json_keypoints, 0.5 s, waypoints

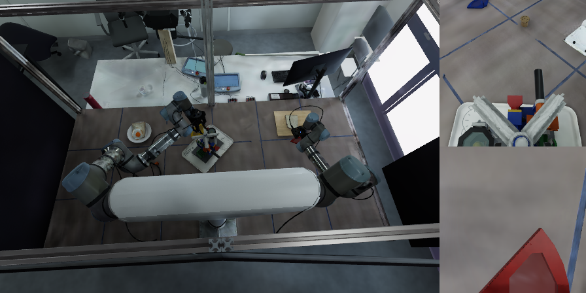R 535 -686 81, -9 -1 -100, 98 17 -9, 83. L 561 62 305, -32 -40 -86, -77 64 -1, 44. Camera -192 -6 1651, 42 -3 -91, -7 -100 0
{"right": {"points": [546.4, -683.8, 200.8, 484.7, -694.1, 86.2, 585.8, -677.0, 76.5]}, "left": {"points": [600.2, 111.0, 407.4, 536.7, 83.1, 304.4, 586.1, 41.9, 305.2]}}

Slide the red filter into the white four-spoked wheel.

{"right": {"points": [461.3, -578.1, 303.4, 467.6, -546.6, 183.5, 523.0, -527.3, 208.4]}, "left": {"points": [600.3, 111.0, 407.4, 537.1, 82.8, 304.4, 586.0, 42.0, 305.2]}}
